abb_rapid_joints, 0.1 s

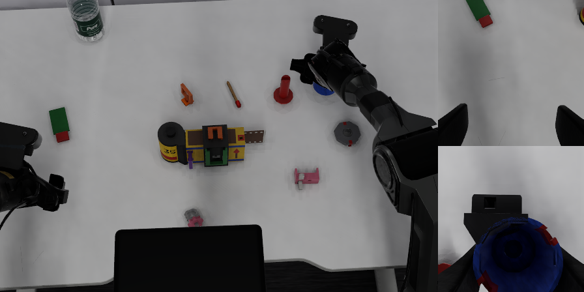R joints 17 119 -84 -27 40 49, 484 -227 75, 48 -14 -86, -28 -96 0, 49. L joints 6 59 -39 -14 50 27, 237 287 175, 46 -13 -88, -26 -96 1, 69. Camera -193 17 1144, 45 -2 -89, -5 -100 0
T_ROB_R: MoveAbsJ [17.4,119.3,-83.7,-26.7,39.8,49.5], vmax, fine, tool0;
T_ROB_R: g_MoveTo 48.5;
T_ROB_L: MoveAbsJ [6.0,58.8,-39.3,-14.2,49.8,27.4], vmax, fine, tool0;
T_ROB_L: g_MoveTo 69.3;

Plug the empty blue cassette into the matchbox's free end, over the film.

T_ROB_R: g_MoveTo 37.4;
T_ROB_L: MoveAbsJ [5.6,59.4,-39.3,-14.6,49.4,28.2], vmax, fine, tool0;
T_ROB_L: g_MoveTo 69.8;
